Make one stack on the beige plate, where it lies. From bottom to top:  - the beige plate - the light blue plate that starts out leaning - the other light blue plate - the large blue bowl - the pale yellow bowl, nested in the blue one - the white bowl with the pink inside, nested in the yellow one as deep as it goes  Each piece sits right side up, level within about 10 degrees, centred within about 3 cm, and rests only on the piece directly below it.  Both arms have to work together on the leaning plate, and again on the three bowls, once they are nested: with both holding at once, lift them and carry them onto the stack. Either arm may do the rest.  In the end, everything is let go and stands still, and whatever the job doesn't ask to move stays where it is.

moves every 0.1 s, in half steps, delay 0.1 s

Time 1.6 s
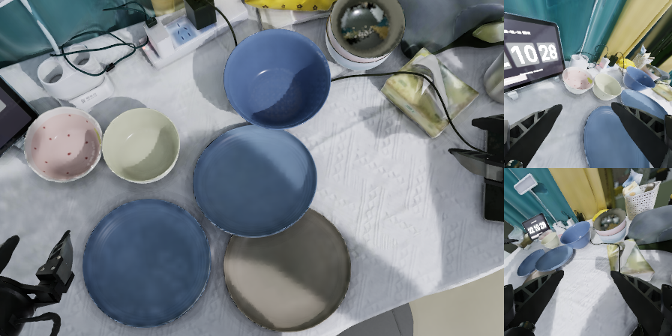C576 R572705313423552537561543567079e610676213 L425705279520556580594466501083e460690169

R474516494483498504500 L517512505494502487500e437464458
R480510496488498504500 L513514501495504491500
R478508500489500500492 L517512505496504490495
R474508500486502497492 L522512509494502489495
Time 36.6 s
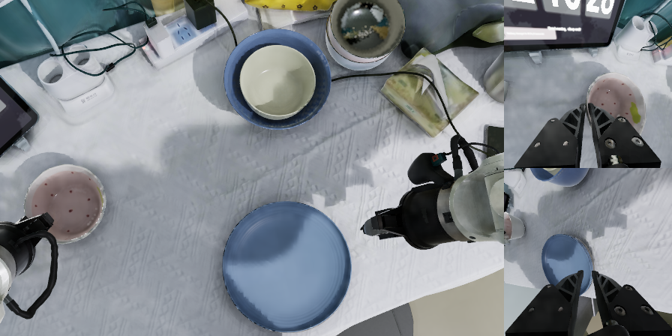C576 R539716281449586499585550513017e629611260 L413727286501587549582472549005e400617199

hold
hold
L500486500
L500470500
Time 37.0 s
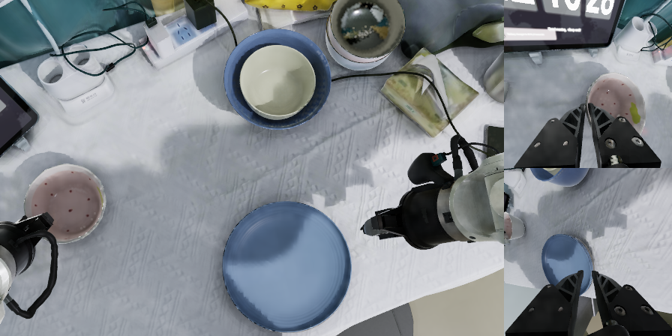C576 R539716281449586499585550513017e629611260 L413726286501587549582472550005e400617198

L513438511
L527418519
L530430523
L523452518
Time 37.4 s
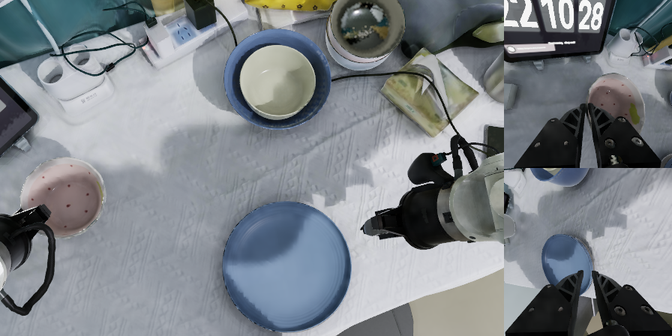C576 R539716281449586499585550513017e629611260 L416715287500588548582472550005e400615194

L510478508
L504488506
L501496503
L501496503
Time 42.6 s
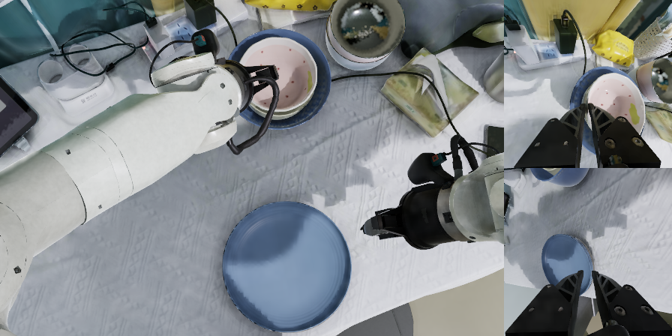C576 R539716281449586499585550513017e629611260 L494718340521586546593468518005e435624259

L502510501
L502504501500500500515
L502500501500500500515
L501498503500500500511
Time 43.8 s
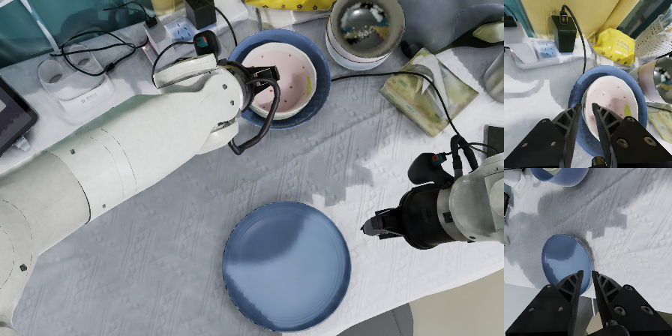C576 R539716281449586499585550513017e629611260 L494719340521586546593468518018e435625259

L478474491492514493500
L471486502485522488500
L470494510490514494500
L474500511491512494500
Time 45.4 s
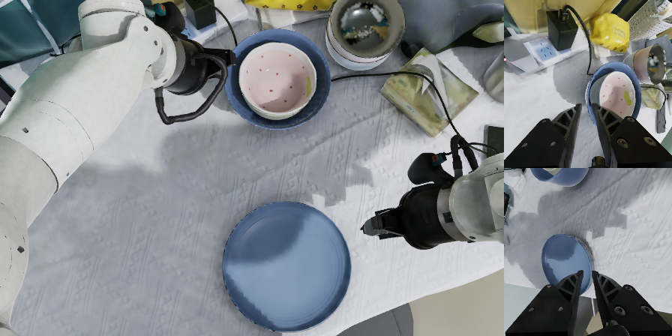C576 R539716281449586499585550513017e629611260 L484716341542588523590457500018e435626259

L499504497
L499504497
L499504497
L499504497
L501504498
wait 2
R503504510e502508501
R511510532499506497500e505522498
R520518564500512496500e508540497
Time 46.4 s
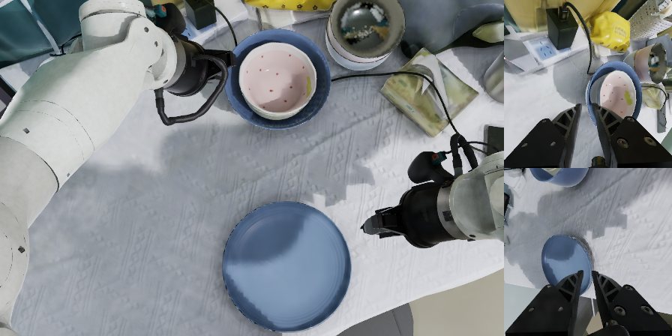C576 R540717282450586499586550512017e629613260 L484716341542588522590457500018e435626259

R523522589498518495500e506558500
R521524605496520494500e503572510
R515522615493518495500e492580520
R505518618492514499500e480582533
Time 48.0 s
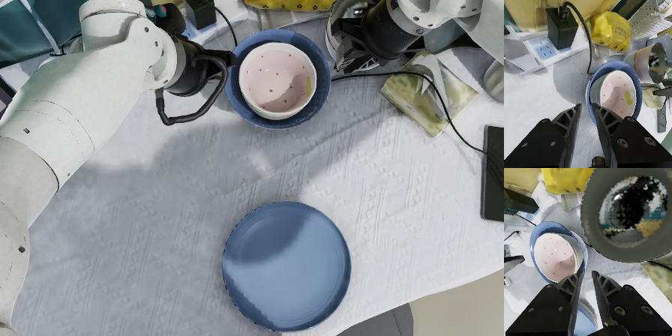C576 R531713343459591491591542502017e605643289 L484716341542588522590457500018e435626259

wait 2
R492510499 L504508501
R487520499 L509516504
R486528497 L511520504502500501500
R492522499 L507514503
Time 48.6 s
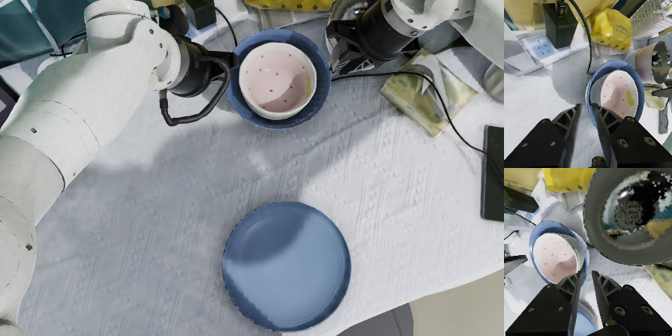C576 R530716343458590490591542502017e603644290 L486719341541588523590457500018e436628260

R493522497 L507514503
R492524499 L509516506
R491526496 L509518506
R494516498 L503510503
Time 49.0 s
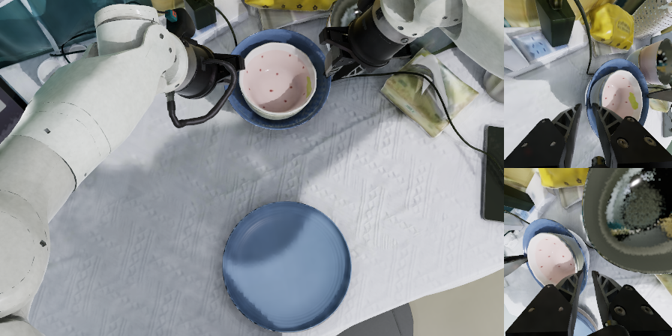C576 R528720343458590490591542502017e602645290 L487722342541588523591458500018e438630261

R500506500501500498482e499492504 L502502501500498500483e505492504
R502502501501500498482e499490504 L500498500500500500483e503488503
R504500501501500498494 L502496501500502500494
L499496502
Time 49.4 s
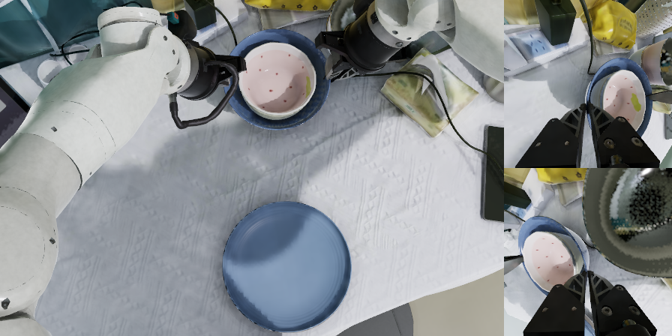C576 R527721342459591490591541502003e601645291 L488723342541588523591458500004e439630261

L499496502
R503498503 L499496502
R503490503 L500488500
R502482501 L500478500
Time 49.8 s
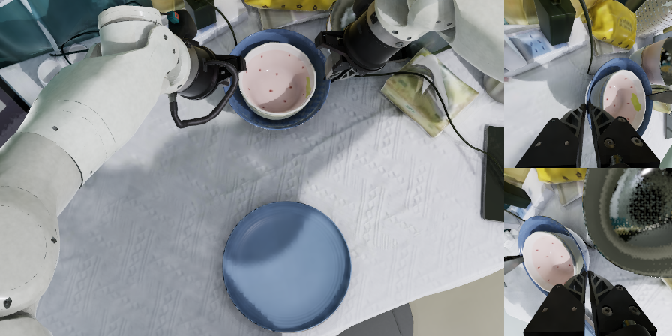C576 R527721342459591490591541502003e601645291 L488723342541588523591458500004e439629261

R503474499 L500470496
R502470494 L500468494
R503470493 L501468492
R504472495 L501470492
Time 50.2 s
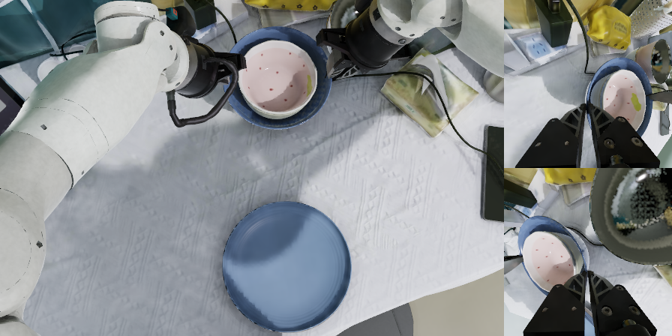C576 R527716341459591490591541502003e603643290 L488718341541588523591458500004e437626261

R502476494 L501474492
R503478493 L501476492
R503486497 L500484494
R502494501 L501492498e498486499
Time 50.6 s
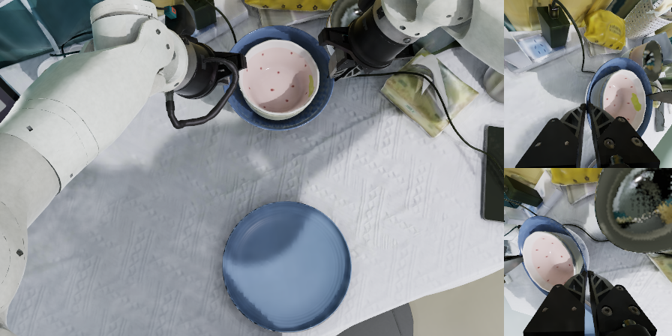C576 R527712339459591490591541502003e605641290 L488714339541588523591458500004e435623259

L500496500e502488501
R503498503 L501496503
R503498503 L501496503
L501496503
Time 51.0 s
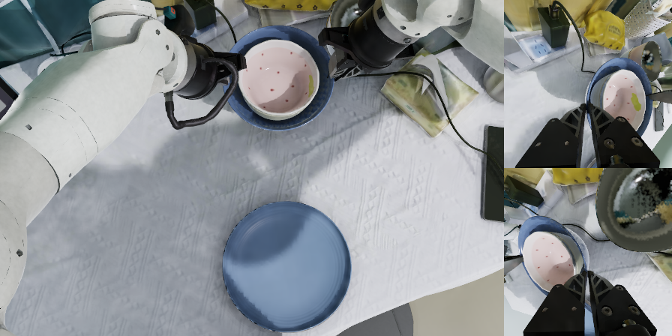C576 R527712339459591490591541503003e605641289 L488714339541588523591458500004e435621259

L500496500
L500496500
L500496500
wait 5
R502500490 L500498489
R502498479 L501496477500498500498
R503498477 L501496475
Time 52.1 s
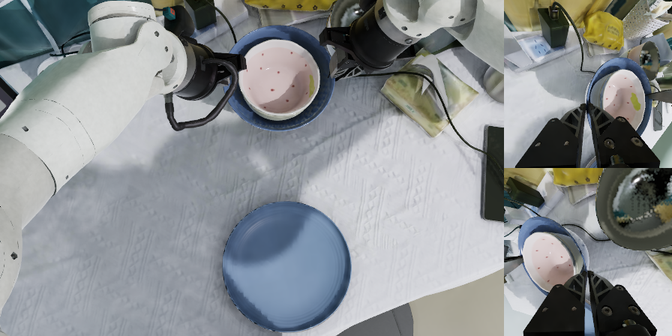C576 R527711338459591491591541502003e606641289 L488713337541588523590457501004e434620259

R501498475498496499497 L501496475500498500498
R502498473 L500498472
R501498470 L501496470499498502498
R502500468498496499497 L502496468
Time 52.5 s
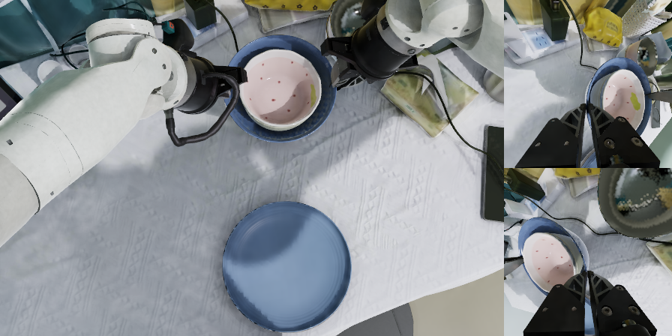C576 R528710334459591490591541503003e608640287 L488712332541588524590457502004e430618256

R502500468 L500498468
R500500468 L499498470499498502498
R502498468497496501498 L501498470
R500500478 L499500480
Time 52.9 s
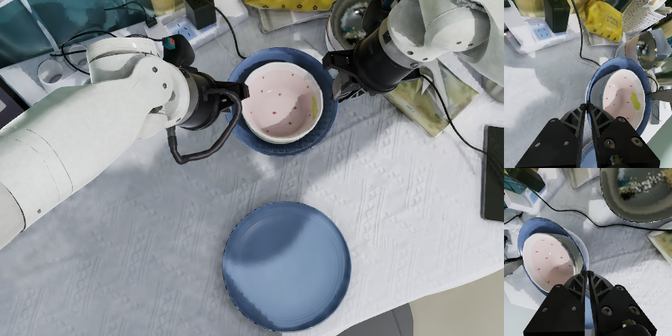C576 R528709329459591489591541504003e611639285 L488711326540588524591458504004e427615253

R498500478 L499500480500498500498
R498498471 L497498475
R500498468500496500498 L499496470
R500498468 L499498470499498502498
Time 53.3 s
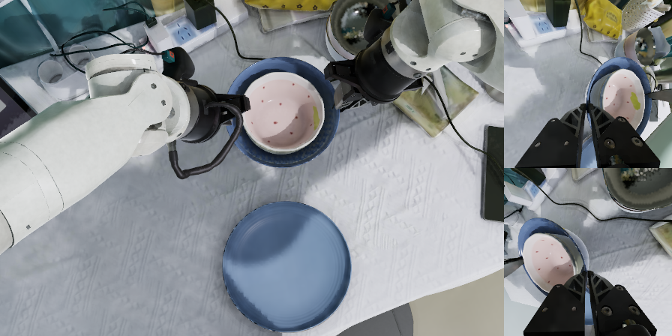C576 R528708324459591488591542505003e613638283 L489710322540588525590457504004e424614250

R499500470498496499498 L499498470e481504484
R499498470 L499498470499498502498e480506481
R502498468498496499498 L501498470
R503500471 L502498473498498499498
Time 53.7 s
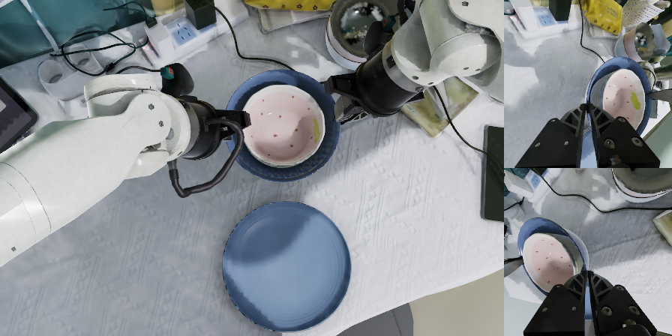C576 R528707319460591488591541507003e615637281 L489709316539588525591458506004e420613247

R501500470 L500498472
R499500470497496501498 L500500472499496502498
R500502468 L499500470
R500500468 L499500470
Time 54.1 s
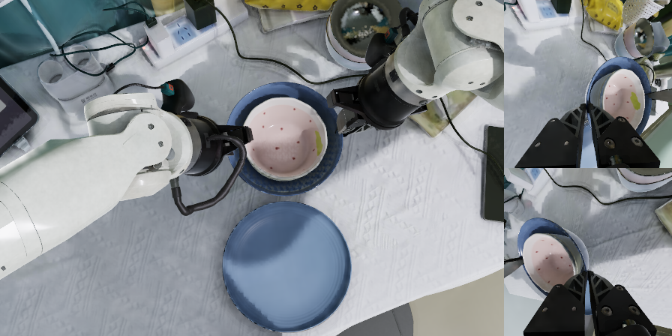C576 R529707314459590487590542508003e618636279 L489708309539589526590458508004e418612243

R500500468498496499498 L499500470499498502498
R500500468 L499500470e483510483
R500502468497496501498 L499500470e482512480
R502502468 L500502472500498500498
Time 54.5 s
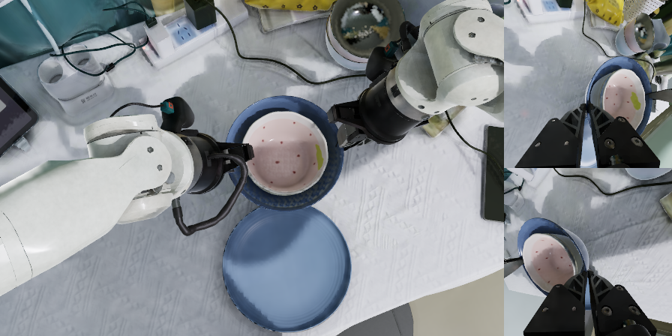C576 R529706309459590486590542509003e619635278 L489707304538589526590458509004e415612240

R501502470498496499498 L500502472
R500502468 L501502470499498502498
R500504468498496499498 L501502470499498502498
R500504468498494499498 L502502468
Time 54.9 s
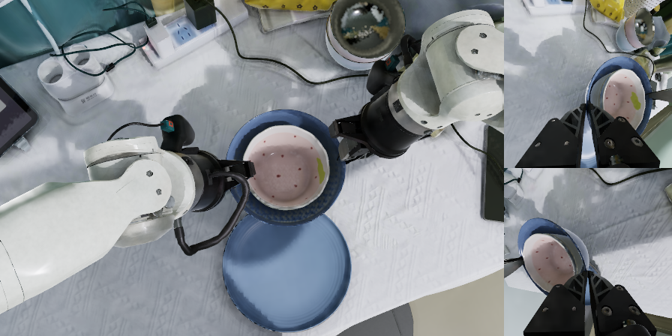C576 R529706304460590485590542510003e621634276 L490707298538589526590458511004e413613237

R500502468 L499502470500498500498
R500502468 L501500470499498502498
R500504468499496502498 L501502470499496502498
R500504468 L500502472e488512482
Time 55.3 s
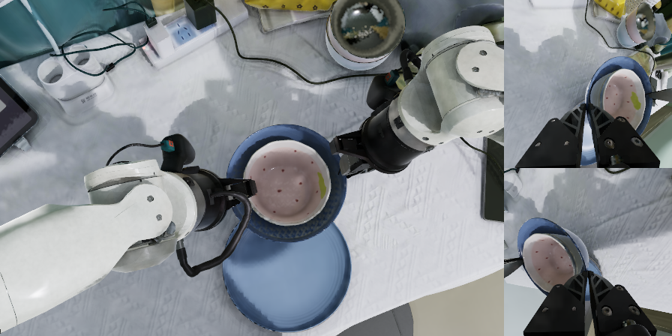C576 R529706299460590484590542512003e622633274 L490707293537589527590459513004e411613234

R501504466 L501504470e486516481
R500506468498496499498 L501506470
R500506468 L502506468498498499498
R501506466497496501498 L502506468
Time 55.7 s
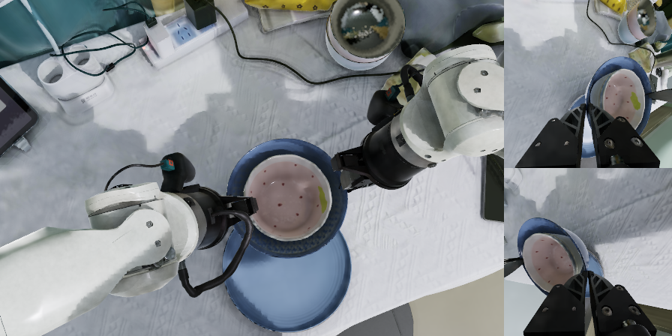C576 R529706294460590484590542514003e624633272 L490707287537589527590459514004e409615231

R501508466 L502508468499498502498
R501508466498496499498 L502508468
R501506466 L500508468499498502498
R500504474 L500506478
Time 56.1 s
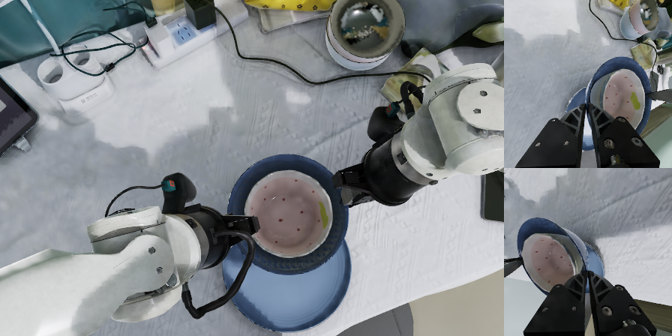C576 R530707288460590483589542515003e625632270 L490708281536589528590459515004e407615229

R500508474 L500510478
R500514472497496501498 L499514476
R501516466 L501516470
R502514468 L502516473
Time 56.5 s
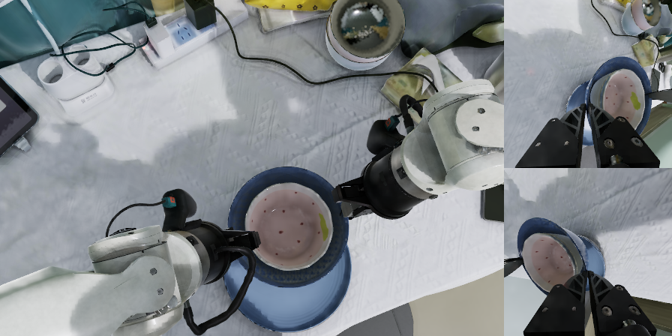C576 R530709284460590482589543516003e625632269 L491710277536589528590459516004e406616227

R501514470 L501514477
R500512472 L500514478498498499498
R500512474 L500512478
R500508478 L500510485
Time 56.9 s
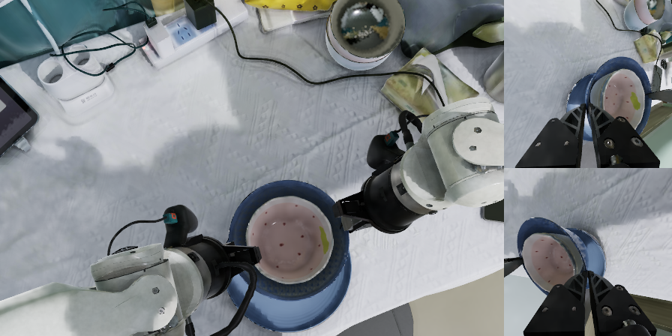C576 R530711280460590482589543516003e626632268 L491712272536589528590459517004e405618226

R501508481 L501510487
R500510483 L501512487
R499510480 L500512485
R498510482 L499510487
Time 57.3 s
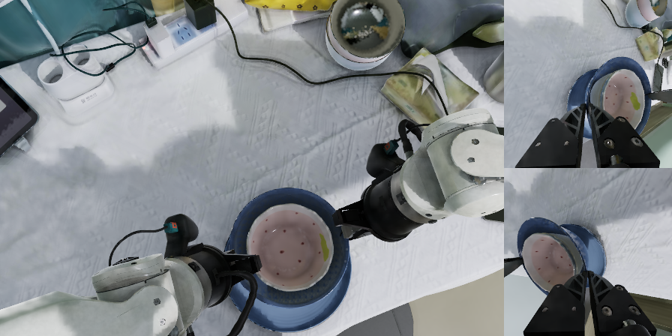C576 R530713278460590482589543516003e626632268 L491714270536589528589459517004e405619225

R500508485 L500510489
R500508485 L500510489
R500506485 L500508489
R500506485 L500508489
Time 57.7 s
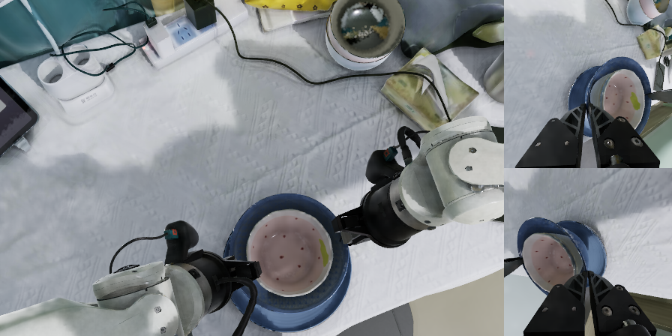C576 R530714276460590482589543516003e626632267 L491715268536589528589459517004e405619225

R499506487 L499508491
R499506487 L499508491
R499506487 L499508491
R499506487 L499508491
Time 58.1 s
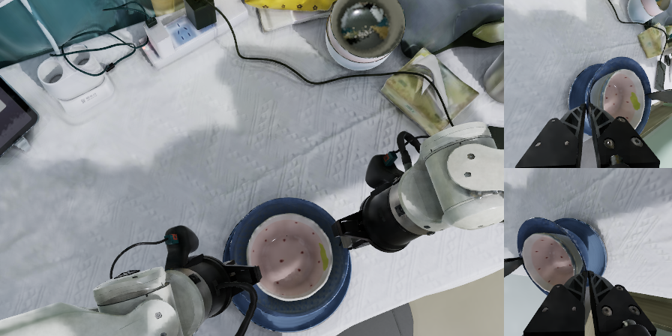C576 R530715275460590482589543516003e626632267 L491716267536589528589459517004e405620224

R501506487 L501508492
R500508489 L500508494
R499508491 L500510496
R498510493 L499512497
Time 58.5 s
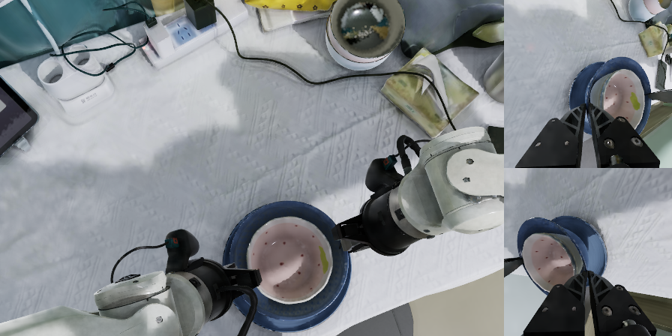C576 R530716274460590482589543516003e627632267 L491717266536589528589459517004e404620224

R498508493 L499510497
R500504494498498499515 L499506497499500502515
R500502494498498499515 L499504497499500502515
R498502493497498501511 L499504497499500502511
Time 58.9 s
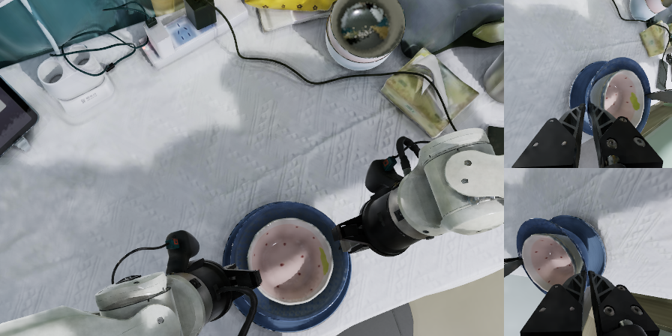C576 R530717274461590482589542516010e626632267 L491718266536589528589459517011e405621224

R497500492
R498500493
R498500493
R498500493
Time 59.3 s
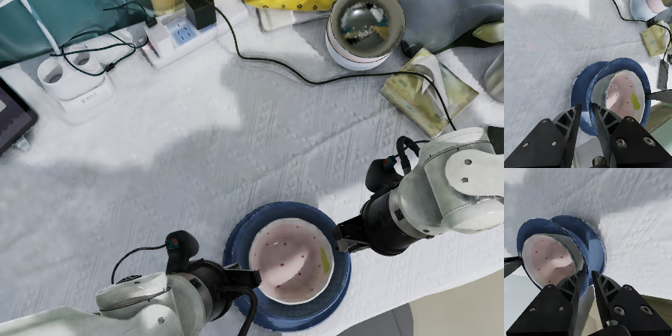C576 R530717274460590482589543516016e626632267 L491718266535589528590459517017e405621225

R498500493
R498500493
R498500493
R498500493
R498502495
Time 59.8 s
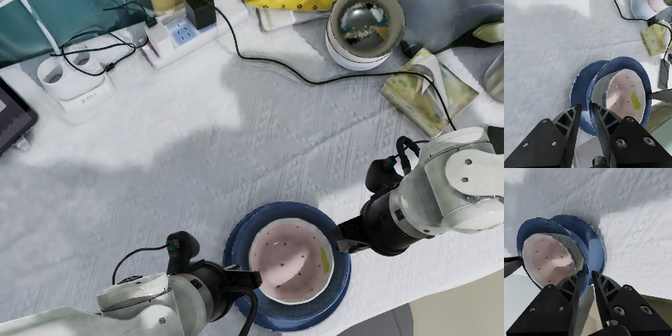C576 R530717274460590481589543516016e627632267 L491718266535589527590459517017e405621225

R498500495
R497500497
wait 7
R508490501 L496488500
R514480503 L491478501
R516474508 L491472501
R516474508 L491472501
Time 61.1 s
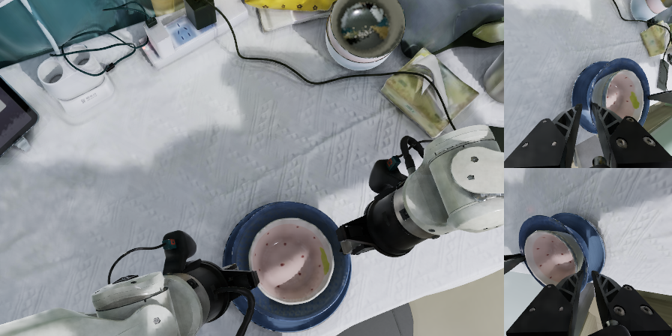C576 R532715273460590480589543516016e627631266 L490716265535590527590460517017e404620223

R514478508 L493474502
R513478510503500499513 L490476503501500498514
R513476511503498499513 L486476503501500498514
R514474514502500501507 L483474504500500500507
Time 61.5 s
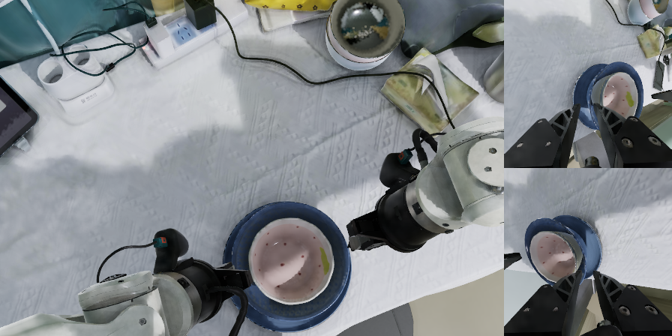C576 R534711274461590480589543516025e629628263 L487711266535590527590459517026e403618218

R514474514 L483474504
R511482511 L490482504
R504490506 L497490503
R501496503 L500496500
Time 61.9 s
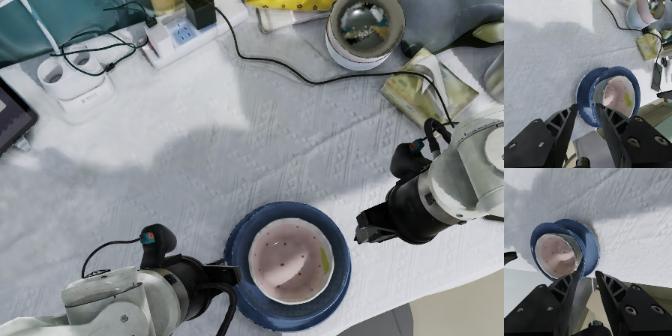C576 R537707276460590480589543516028e630626260 L485708266535590527590460517030e402616214

hold
hold
hold
hold
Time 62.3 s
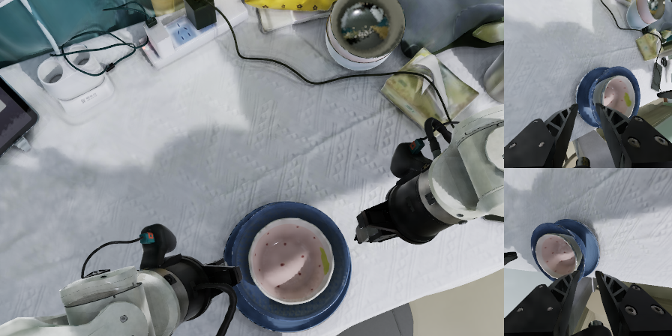C576 R537707276460590481589543516028e630625260 L485708266535590527590460517030e402616213

hold
hold
hold
hold
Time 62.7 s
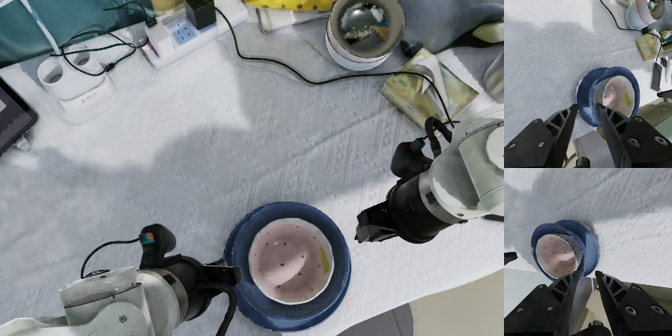C576 R537706276460590481589543516028e630625260 L485707266535590527590460517030e402616213

hold
hold
hold
hold
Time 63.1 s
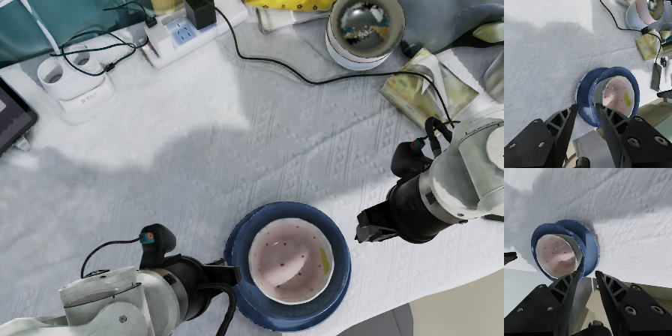C576 R537706276460590481589543516028e630625260 L485707266535590527590460517030e402616213

done
